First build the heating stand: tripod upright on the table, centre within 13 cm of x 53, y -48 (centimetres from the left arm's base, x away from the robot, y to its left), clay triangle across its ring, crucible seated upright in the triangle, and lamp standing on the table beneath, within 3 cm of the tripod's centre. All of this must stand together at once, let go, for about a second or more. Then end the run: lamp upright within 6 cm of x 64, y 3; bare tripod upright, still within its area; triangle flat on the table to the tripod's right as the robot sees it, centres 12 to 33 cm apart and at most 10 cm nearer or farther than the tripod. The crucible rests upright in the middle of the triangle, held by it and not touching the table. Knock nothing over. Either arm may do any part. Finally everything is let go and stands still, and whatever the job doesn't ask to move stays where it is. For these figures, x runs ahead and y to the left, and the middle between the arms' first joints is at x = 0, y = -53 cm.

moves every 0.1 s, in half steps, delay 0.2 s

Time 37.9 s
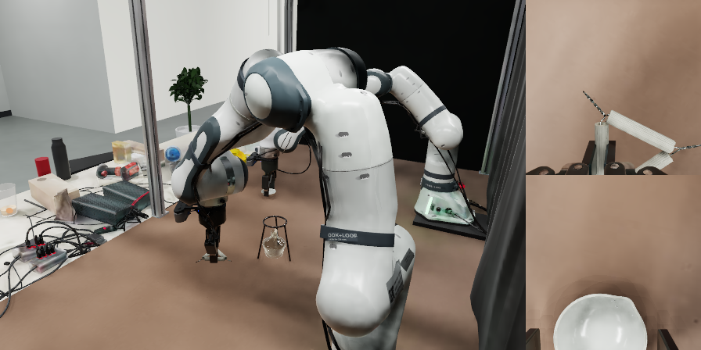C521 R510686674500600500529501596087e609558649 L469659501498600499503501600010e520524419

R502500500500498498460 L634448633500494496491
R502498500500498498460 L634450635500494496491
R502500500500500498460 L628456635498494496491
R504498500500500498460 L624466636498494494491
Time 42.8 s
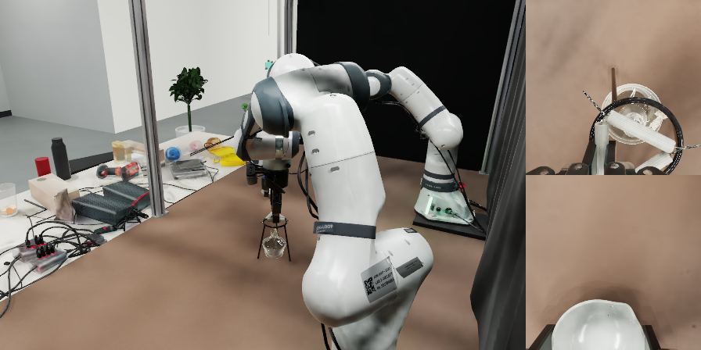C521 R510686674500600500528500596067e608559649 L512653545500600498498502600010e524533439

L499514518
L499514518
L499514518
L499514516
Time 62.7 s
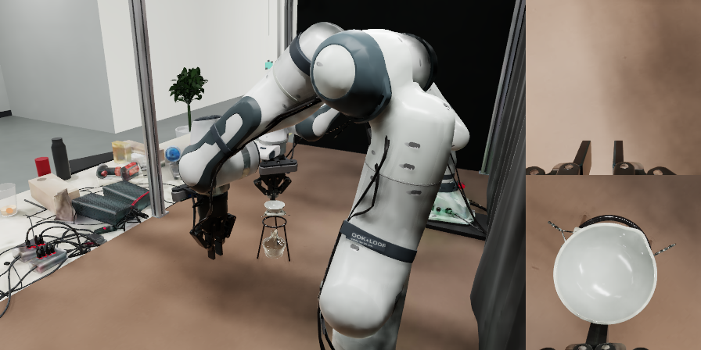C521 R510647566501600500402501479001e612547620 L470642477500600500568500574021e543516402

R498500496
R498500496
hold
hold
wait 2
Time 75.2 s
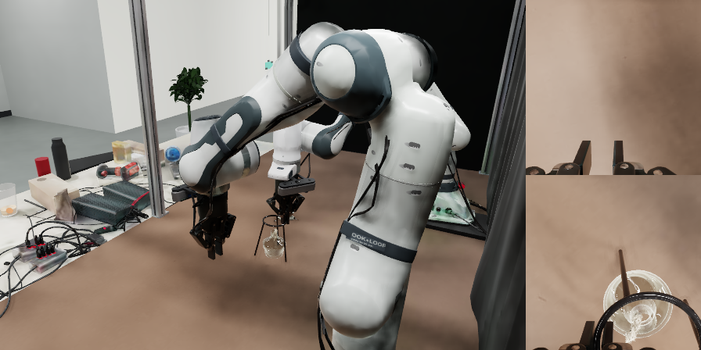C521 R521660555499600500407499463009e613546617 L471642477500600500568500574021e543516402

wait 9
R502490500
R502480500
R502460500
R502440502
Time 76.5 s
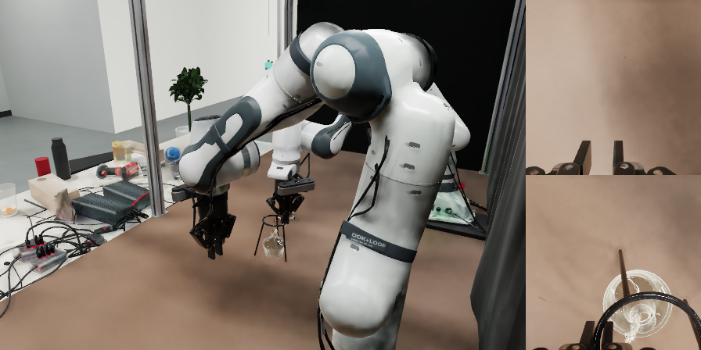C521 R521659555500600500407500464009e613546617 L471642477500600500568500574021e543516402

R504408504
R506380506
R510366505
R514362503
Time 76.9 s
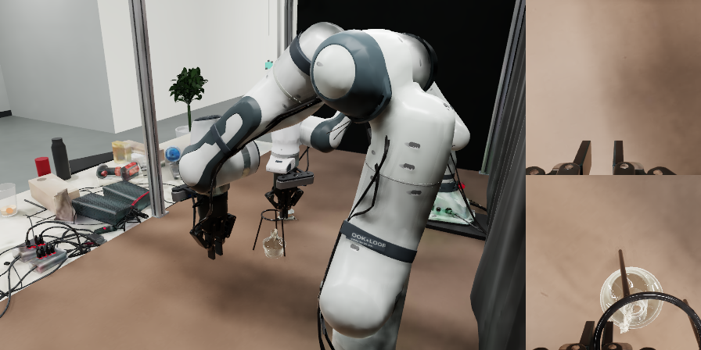C521 R519650555499600501407500464009e614544618 L471642477500600500568500574021e543516402

R513376513
R508392525494498496491
R496410550494498496491
R487420567492498495491
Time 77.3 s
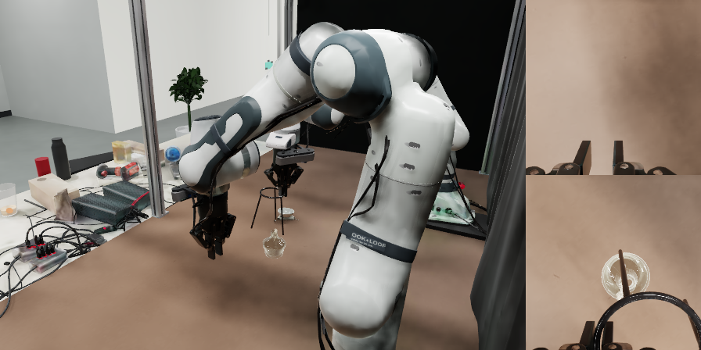C521 R518631557498600503407499465009e619539618 L471642477500600500568500574021e543516402

R482434577492498495491
R482444577492498495491
R487462565492498495491
R490476551494496498491
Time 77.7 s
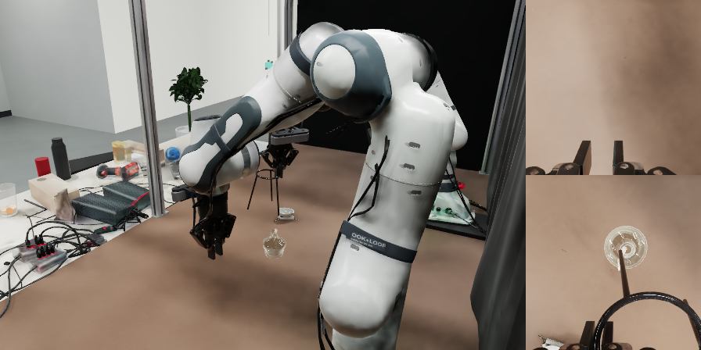C521 R514621570499600503406500465009e621537621 L471642477500600500568500574021e543516402

R493498542494496498491
R495516536494496498491
R495542532494496498491
R496564530492496497491
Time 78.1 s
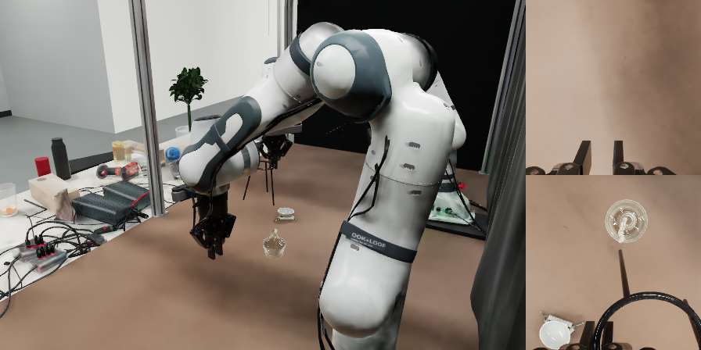C521 R511619580499600503406500465009e621537624 L471642477500600500568500574021e543516402

R492592521492498499491
R491610515492498499491
R493628509494496502491
R493640507494496502491
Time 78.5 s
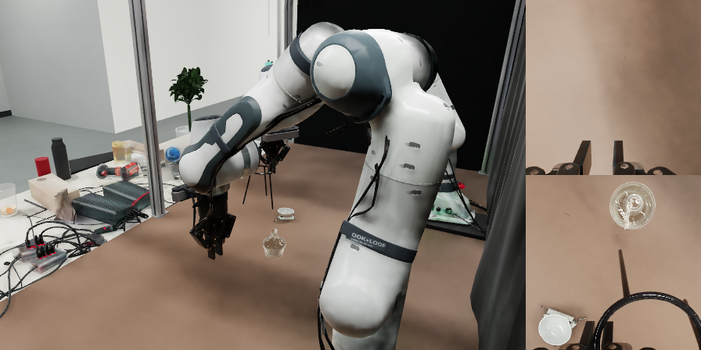C521 R510629585501600502406502465009e619539626 L471642477500600500568500574021e543516402

R496630506498496504491
R496614504
R496584500
R496558498
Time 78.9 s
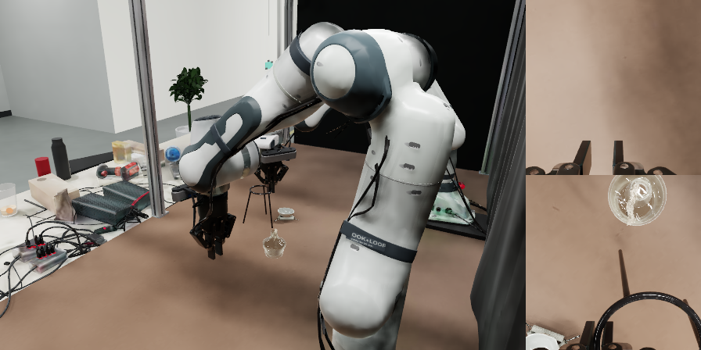C521 R509650587502600500407502464009e614544628 L471642477500600500568500574021e543516402

R494538498
R496528498
R496522498
R496520498
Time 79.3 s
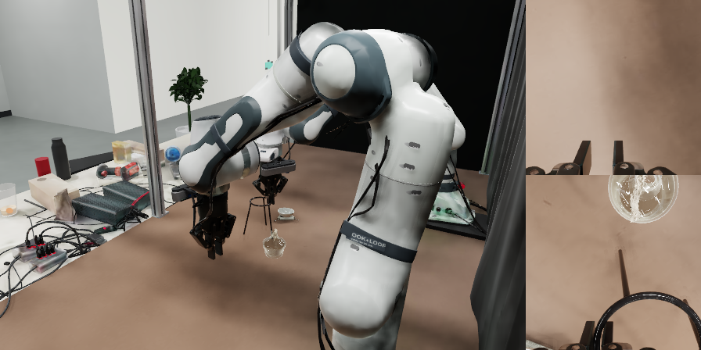C521 R509657587502600499407502464009e612547629 L471642477500600500568500574021e543516402

R496516498
R496512498
R496510498
R496508498
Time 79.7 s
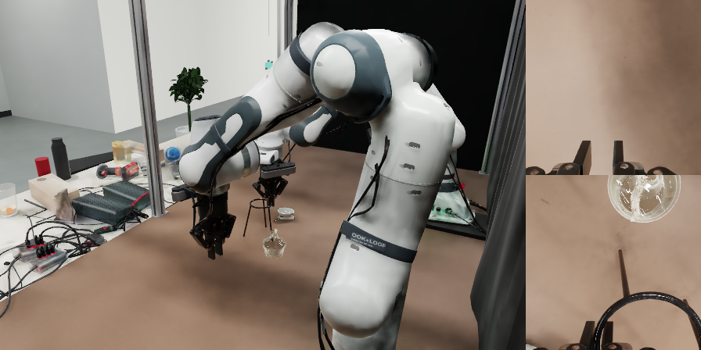C521 R509659587502600499407502463009e611548629 L471642477500600500568500574021e543516402

R498506500502500504525
R502502500502500502525
R504498502500500500525
R506498504500500500514
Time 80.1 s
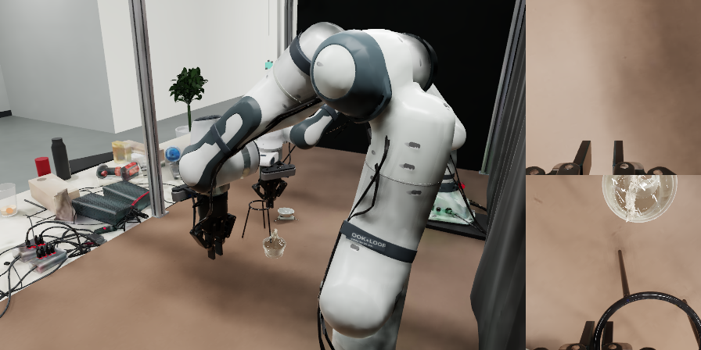C521 R508660586500600500407500464014e611548628 L471642477500600500568500574021e543516402

R506496504
R506494502
R506494502
R504496500
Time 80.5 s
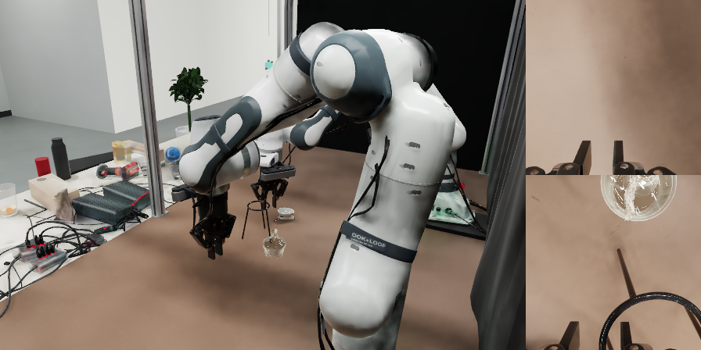C521 R508660586500600500407500464034e611548628 L471642477500600500568500574021e543516402

R504498500
hold
hold
hold
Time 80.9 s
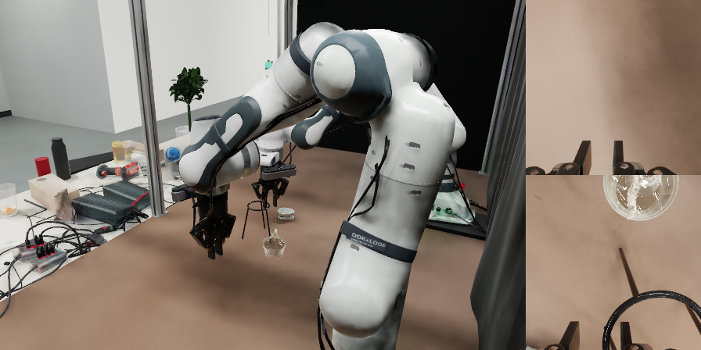C521 R509660586500600501407500463034e612547628 L471642477500600500568500574021e543516402

R500488498 L514504523500500500529
R500478498 L526508546500500500529
R500462498 L550514582500500498529
R504450498 L563520611500498498517
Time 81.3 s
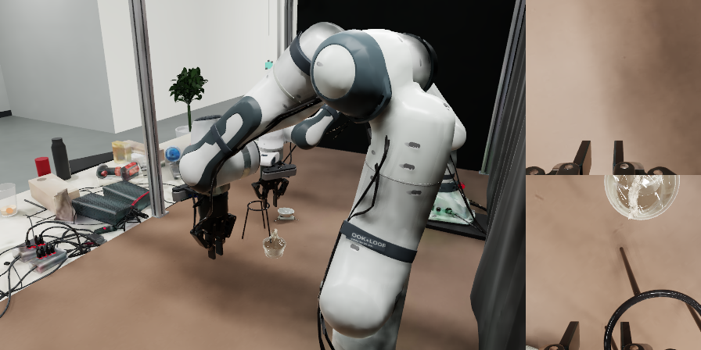C521 R509659587499600501407500463034e612546628 L472642478499600500568501573033e543516403

R511444511 L577528645
R518444522 L581536667
R527444544498498494500 L582544679
R535446561496498494500 L580550685
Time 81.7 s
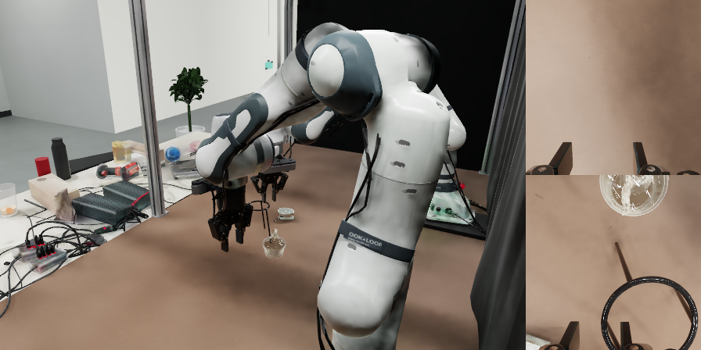C521 R508652588498600501406498465034e615543628 L485642493499600500567501574050e541517407

R543446584496496494500 L579554687
R550446598496496494500 L579554689
R559444615498496496500 L578556683
R562444623498496496500 L576556677
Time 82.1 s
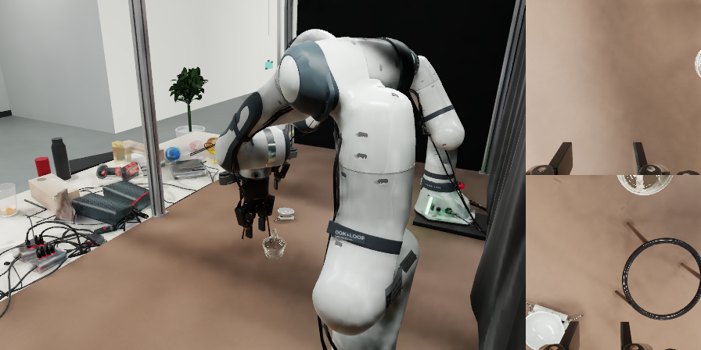C521 R511645601498600500406499465034e621538632 L499646517499600500568501574050e532521418

R561452611498496496500 L564556656
R554460597498496496500 L553554637
R543476566498496498500 L534552605
R533492539496494498500 L518552580
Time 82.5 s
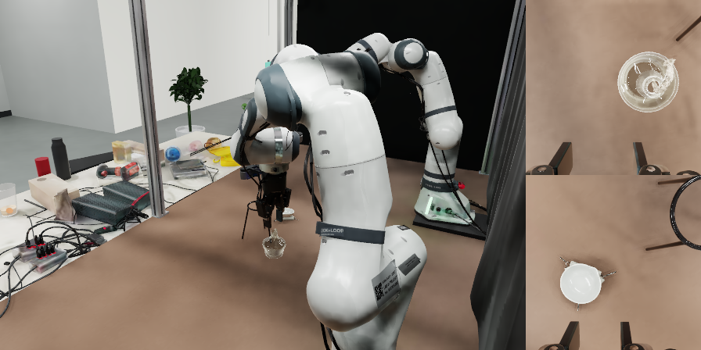C521 R518638621499600501406499466034e630531635 L513651539500600501568499573050e524529432

R519498512496494498500 L500544550
R508500495496494500500 L491534531
R499496488496494500500 L486526519
R497494486496494502500 L487520513496498506500
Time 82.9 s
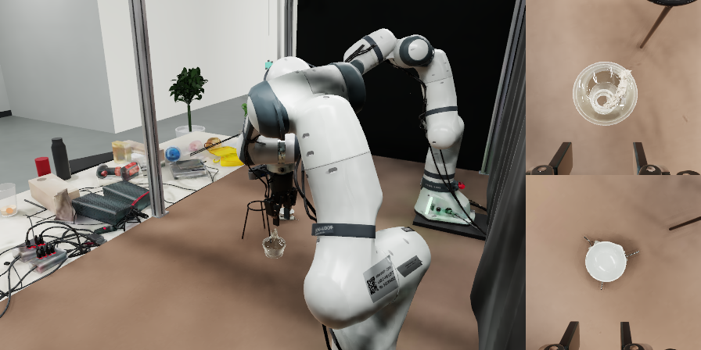C521 R522637628501600502406501466034e634528636 L517655547502600501568498573050e522534439

R495492486496496502500 L487518511496500506500
R495492488496496502500 L489520511
R497492490 L493520511
R496494494 L497518512
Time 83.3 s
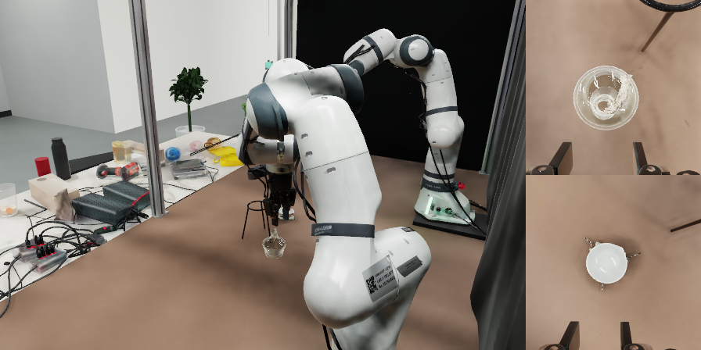C521 R522637627500600501406501465034e634528636 L515655548500600500568500573050e521536441

R498496498 L499512508
L500504504
hold
L498494498
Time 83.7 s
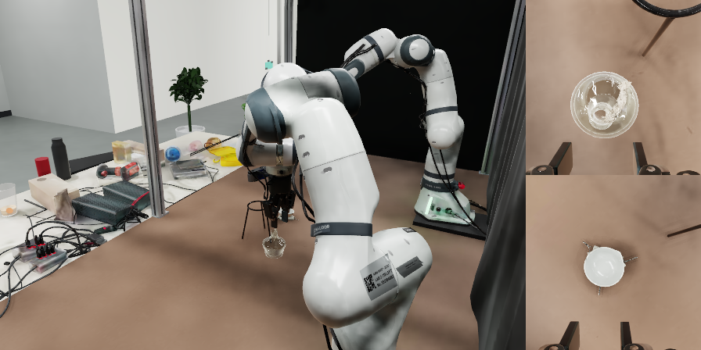C521 R522636626500600500407500464034e635528636 L515658549500600499568501574050e520537443

L498492496
L500494494
L500496494
L500496494
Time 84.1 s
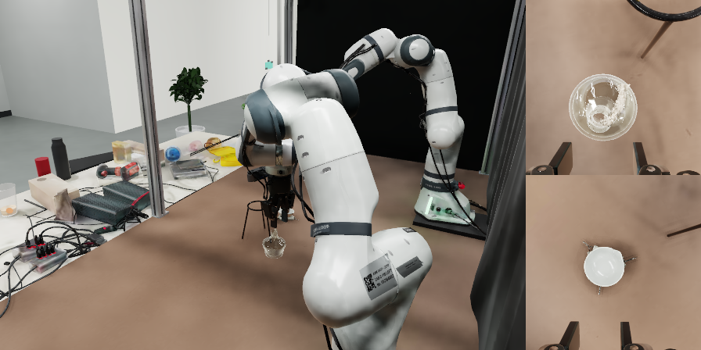C521 R522636626500600500407500464034e635528636 L515658550500600499568501574050e520538443

L500496494
L500496494
L500496494
L500496494
L502498494
L502500494
L502502496
hold
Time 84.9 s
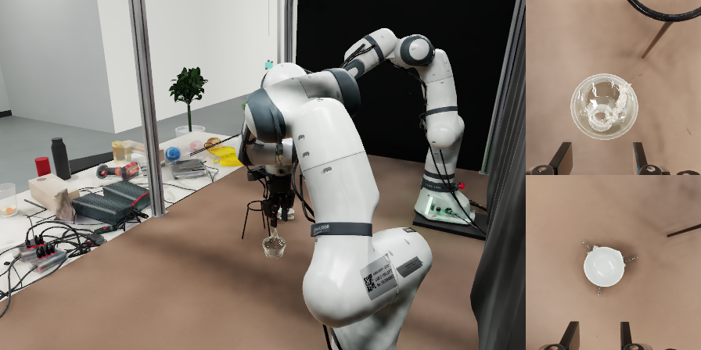C521 R522636626500600500407500464034e635528636 L515657549500600499568501574050e520537443

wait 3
L491504507502502498500
L485510513502506498500
L479518516502510498500
L474526520502514498500
L476536524502514498500
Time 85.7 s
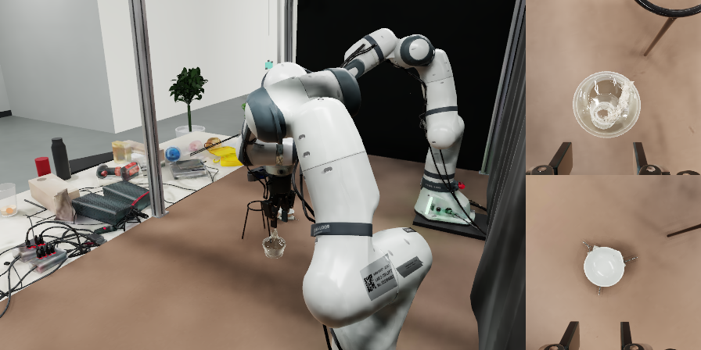C521 R522636626500600500407500464034e635528636 L514658548499600499569501573050e520537442

L482544527502514498500
L488548529502512496500
L492548529504508496500
L492544527504506496500
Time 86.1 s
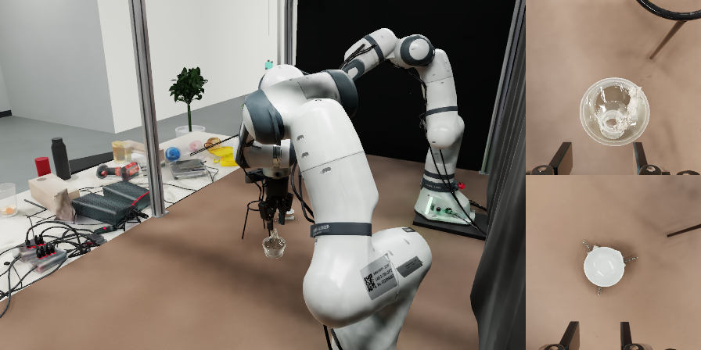C521 R522636626500600500407500464034e635528636 L512660548499600498572502569050e519538443

L492538525504504496500
L494532526504504498500
L494526526
L494522524
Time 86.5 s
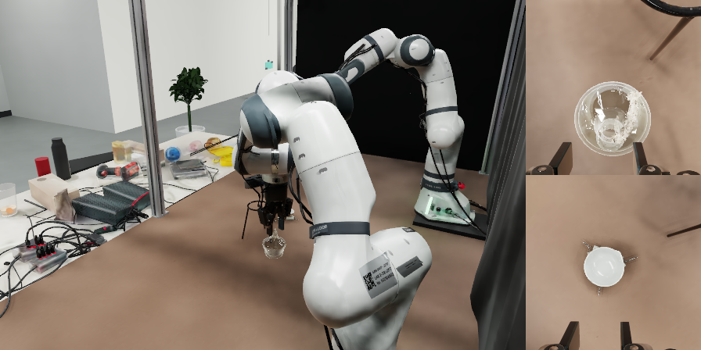C521 R522636626500600500407500464034e635528636 L512665548499600498573502568050e518541445

L494518524
L494516524
L494514524
L494514524
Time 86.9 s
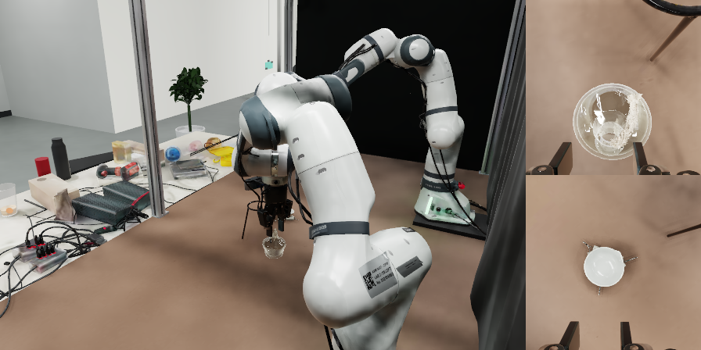C521 R522636626500600500407500464034e635528636 L511666549499600498573502568050e517541445

L494514524
L496514520502504498460
L499512516500502498460
L501508510500502498460
L502502504500502500466
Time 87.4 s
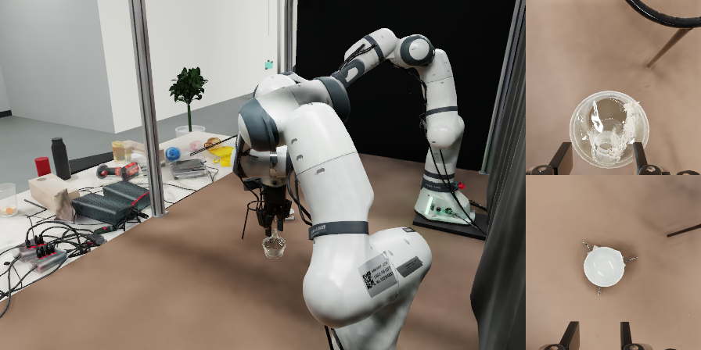C521 R522636626500600500407500464034e635528636 L511668551500600500574500567035e517543446

L502498500500500500478
L500498496500500500478
L500498496500500500478
L500498496
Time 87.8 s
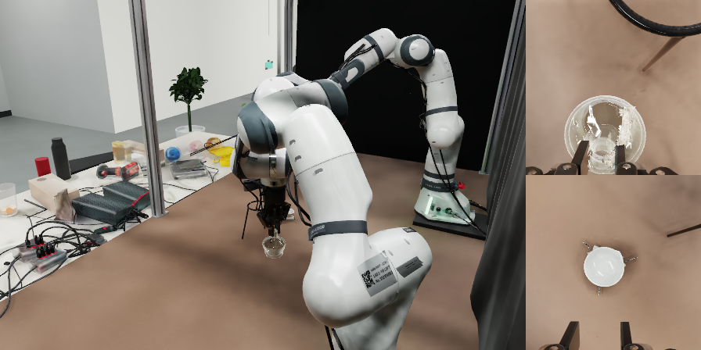C521 R522636626500600500407500464034e635528636 L511668552500600500574500567023e516544447

L500498496
L500498496
L500498496
L500498496
L500498496
L500498496
L500498496
L500498496
L500498496
L500498496
L500498496
L500498496
L500498496
L500498496
L500498496
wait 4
L500488500
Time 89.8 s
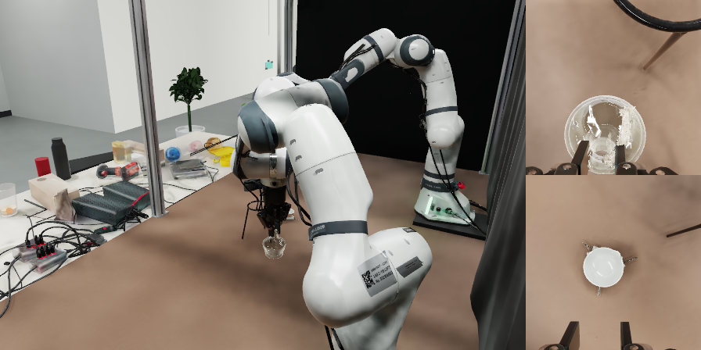C521 R522636626500600500407500464034e635528636 L511668551500600500574500567023e517543447

L500480502
L494460498
L489444491
L470436472
L454436450
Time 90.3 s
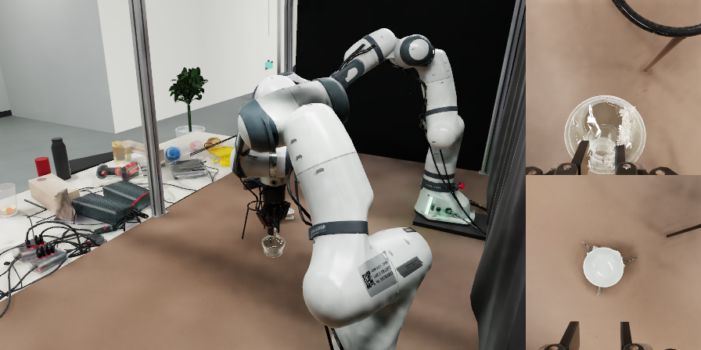C521 R522636626500600500407500464034e635528636 L510666552499600501574500567023e517542446

L428446426
L409458406
L390474391
L381484382
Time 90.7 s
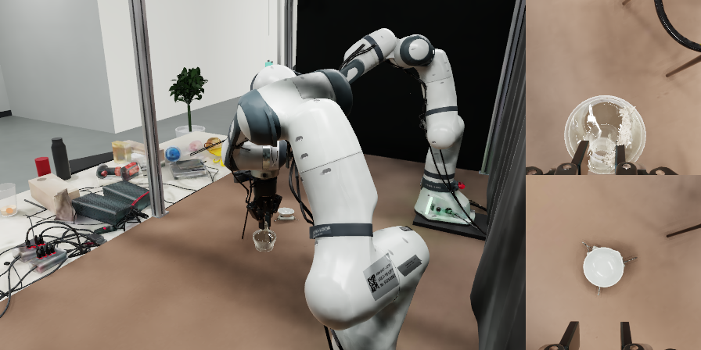C521 R522636626500600500407500464034e635528636 L501658546499600501574500567023e516537440

L377492384
L375496388
L374498392
L374496394
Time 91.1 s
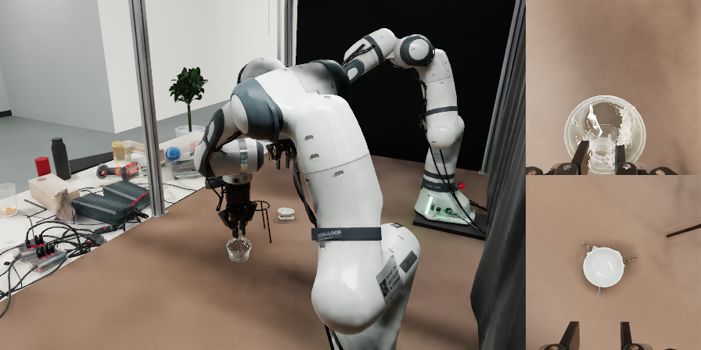C521 R522636626500600500407500464034e635528636 L477657525500600499574501567023e514531429

L374496396
L372496397
L372496399
L369496401
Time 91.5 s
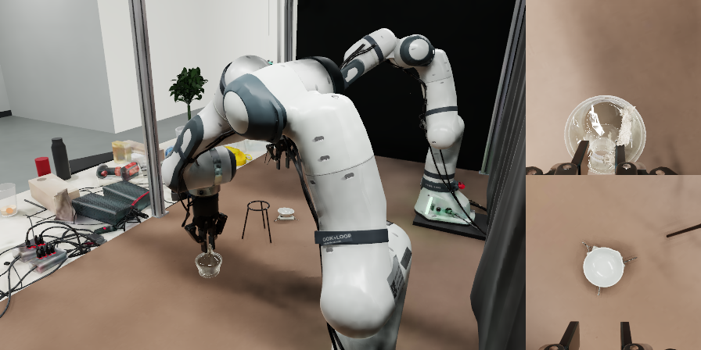C521 R522636626500600500407500464034e635528636 L456658506500600498574501567023e510529421

L369496403
L367498407
L363498411
L358502416
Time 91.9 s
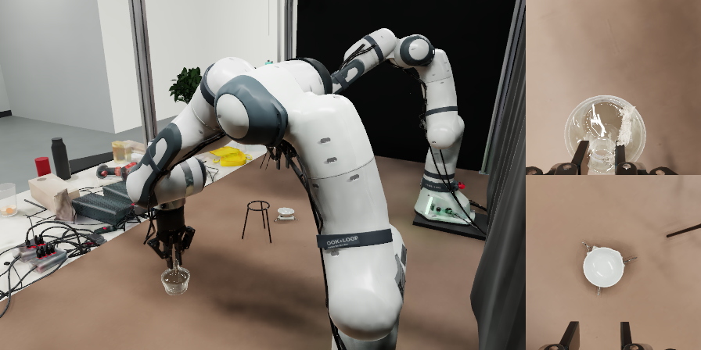C521 R522636626500600500407500464034e635528636 L437658489500600498574501567023e507529416

L363512427
L371522436
L393532453502500494490
L410536467500500494490
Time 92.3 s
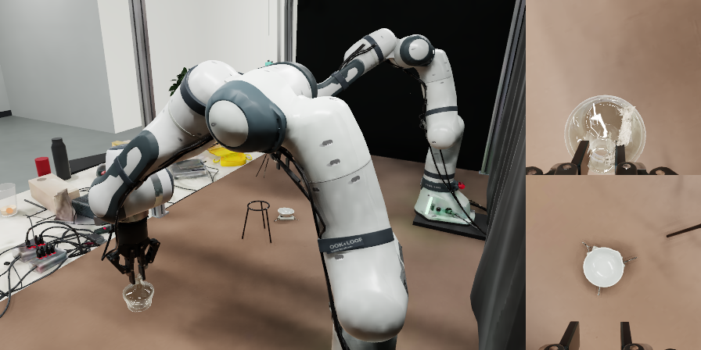C521 R522636626500600500407500464034e635528636 L415658469497600499574503567023e501531410

L439538487500500494490
L458538501500502494490
L473534510
L481532515
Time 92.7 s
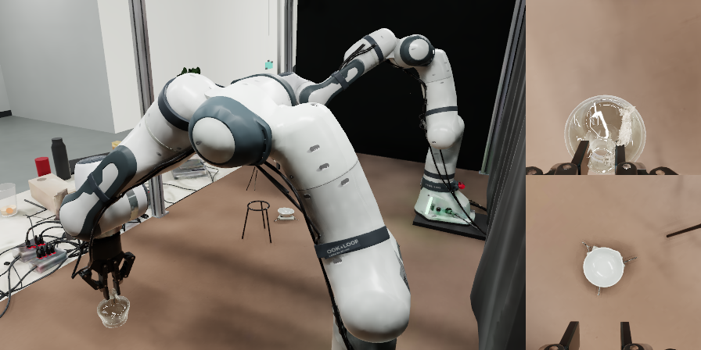C521 R522636626500600500407500464034e635528636 L405663462498600500574501568023e495536409

L483526515
L483522513
L481516513
L481512513
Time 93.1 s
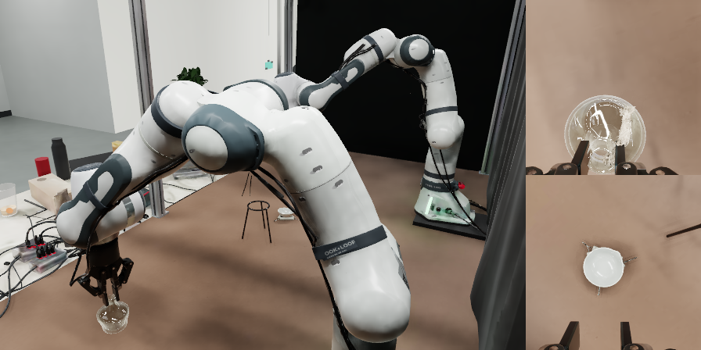C521 R522636626500600500407500464034e635528636 L405666462500600500574500568023e493537409

L479508514
L479508514
L479508514500502500526
L479508514500502500526
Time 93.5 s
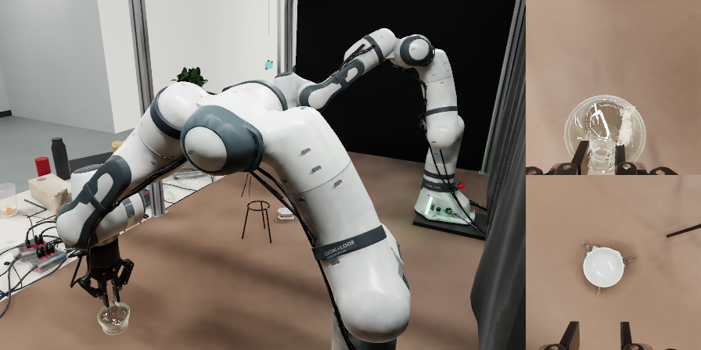C521 R522636626500600500407500464034e635528636 L405666462500600500574500568023e492538409

L483510513500502500526
L489510509498502500519
L498508506498502498505
L504506502
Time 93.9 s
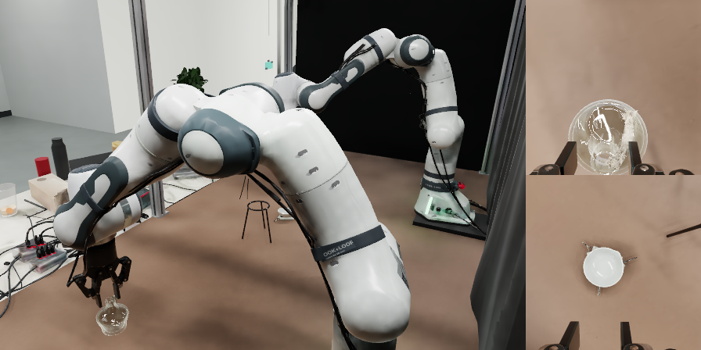C521 R522636626500600500407500464034e635528636 L403667463499600501574500567046e491539409

L506500498
L506496496
L504496496
L504496496
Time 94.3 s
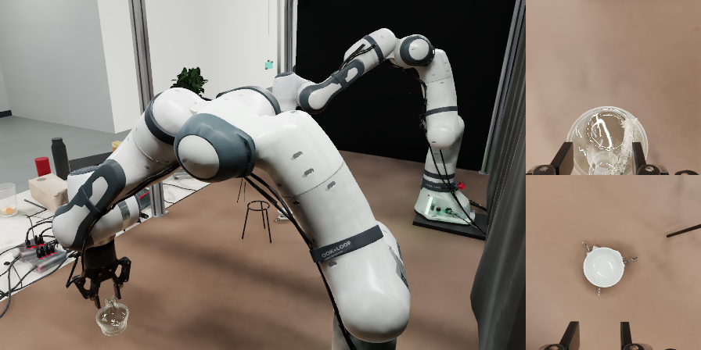C521 R522636626500600500407500464034e635528636 L402668464500600500575500567049e489541410

L504496498
L504496498
L504486498
L502476498
L502460496
L504446494
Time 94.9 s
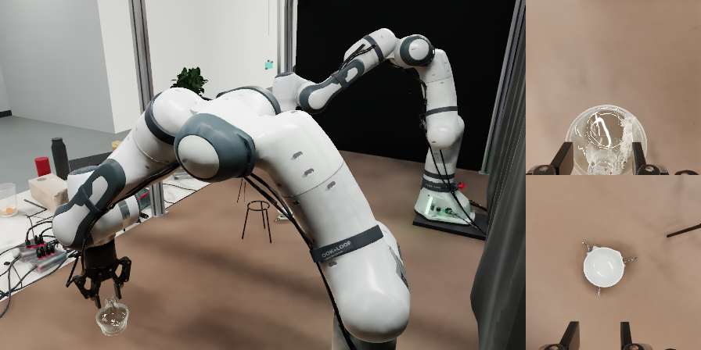C521 R522636626500600500407500464034e635528636 L402668464501600500575500566049e490540410

L511426489
L515410483
L522406480
L526410478
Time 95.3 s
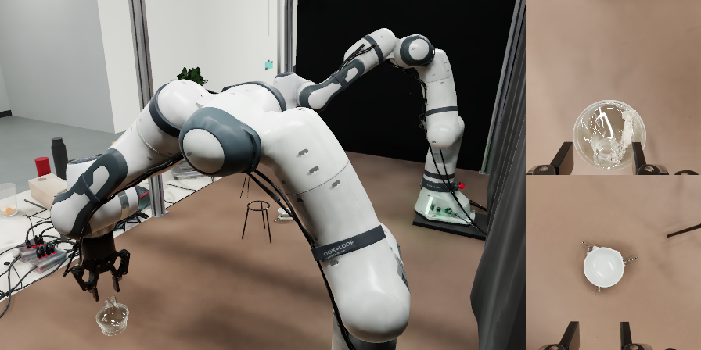C521 R522636626500600500407500464034e635528636 L402659464500600498575501566049e493537409

L530438482
L531464484506498498500
L529488490506498496500
L525500494506498496500
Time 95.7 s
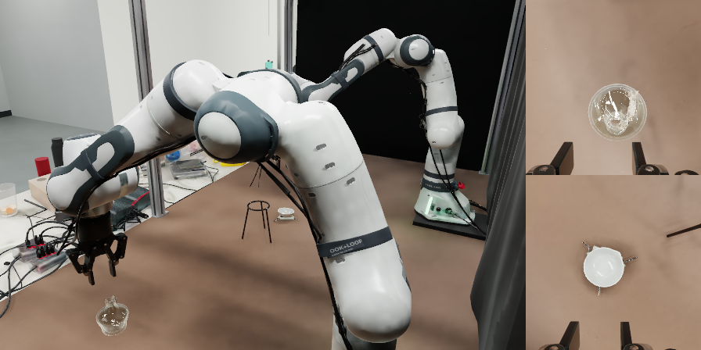C521 R522636626500600500407500464034e635528636 L403647461499600497575503566049e498532407

L518504497506498496500
L514502501506498496500
L514500501506498498500
L512500503506498498500
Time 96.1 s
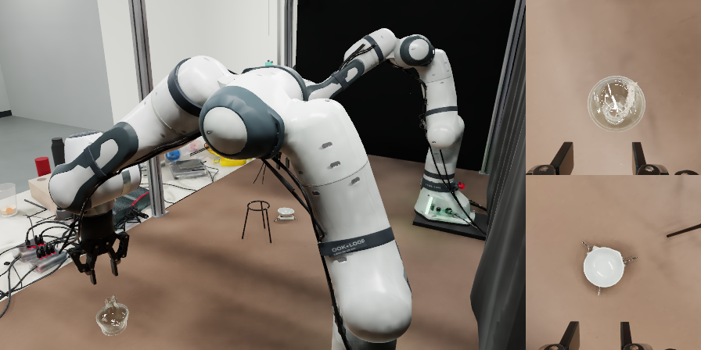C521 R522636626500600500407500464034e635528636 L404647460499600497575503567049e500531407

L510498501
L506498500
hold
hold
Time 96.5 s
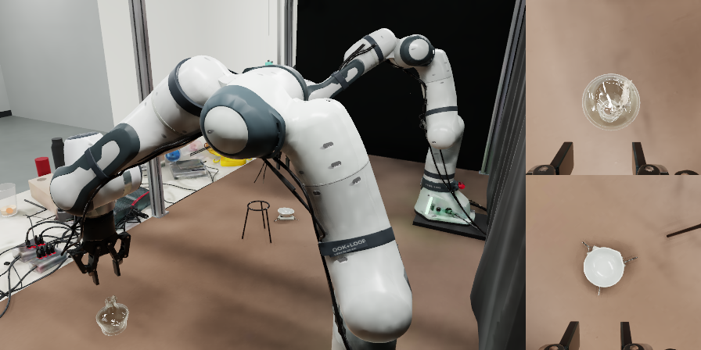C521 R522636626500600500407500464034e635528636 L406647460501600499574500567049e500531407

hold
hold
hold
hold
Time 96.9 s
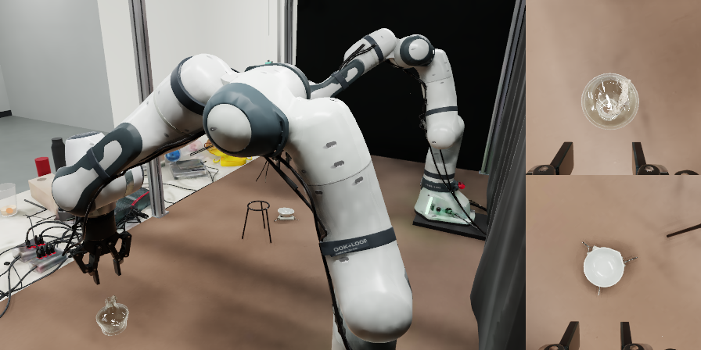C521 R522636626500600500407500464034e635528636 L406647460500600499574500567049e501530406

hold
hold
hold
hold
